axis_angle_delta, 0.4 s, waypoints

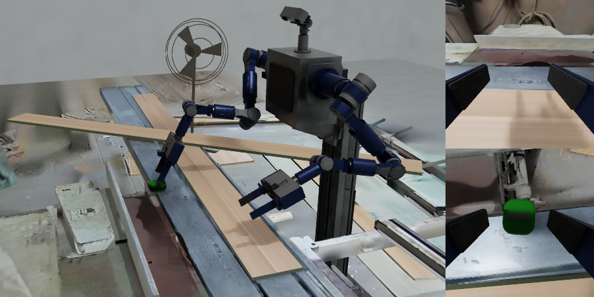R 557 -165 72, 46 -5 -89, -12 -99 0, 86. L 389 392 149, 92 -1 -39, -1 -100 2, 86. Camera 950 1673 865, -32 -88 -34, -94 35 0

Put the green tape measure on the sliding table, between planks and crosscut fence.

right position: 2.1 -0.3 -3.5; rotation: -0.76 -0.05 -0.65 0.7
left position: 0.0 0.0 0.0; rotation: -0.77 -0.19 0.61 0.1
